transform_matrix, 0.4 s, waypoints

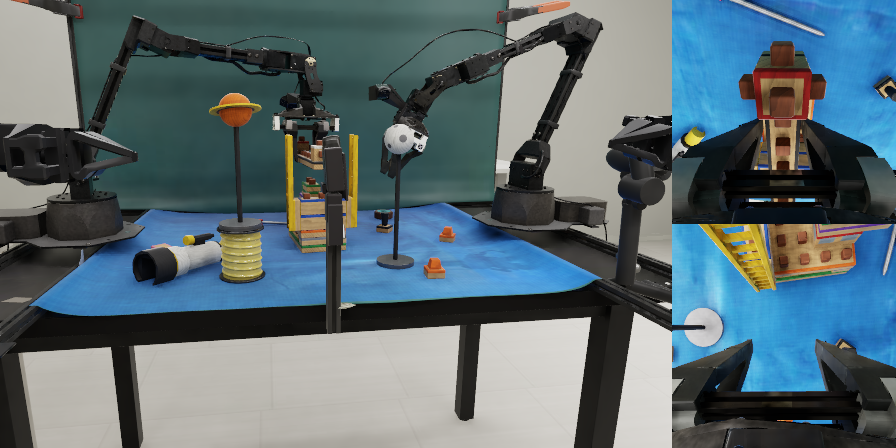R 3 -151 164, 0 49 -87, 100 0 0, 55. L 123 17 183, 0 2 -100, 13 -99 -2, 31. Camera -979 107 274, 96 -14 -22, -15 -99 0
right matrix: -0.004 1.000 -0.002 0.003 0.873 0.005 0.488 -0.151 0.488 0.001 -0.873 0.164; gripper: 0.055
left matrix: 0.992 0.127 0.000 0.123 0.127 -0.992 0.023 0.017 0.002 -0.023 -1.000 0.183; gripper: 0.031

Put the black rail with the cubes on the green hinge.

right matrix: -0.004 1.000 -0.002 0.003 0.873 0.004 0.488 -0.151 0.488 0.001 -0.873 0.164; gripper: 0.056
left matrix: 0.993 0.119 0.007 0.089 0.119 -0.993 0.005 0.008 0.007 -0.004 -1.000 0.176; gripper: 0.021
